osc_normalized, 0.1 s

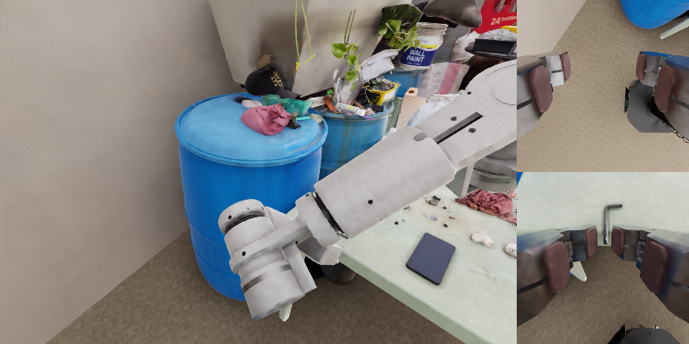R 519 -194 16, 49 -49 -72, -71 -71 0, 30. L 267 511 272, 30 -2 -96, 0 -100 2, 102. Base. Camera 56 -1 578, 83 0 -56, 0 -100 0

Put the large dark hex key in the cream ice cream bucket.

[0.002, -0.002, -0.003, 0.000, 0.000, 0.000, 0.29, 0.000, 0.000, 0.000, 0.000, 0.000, 0.000, -1.00, 0.000, 0.000, 0.000]
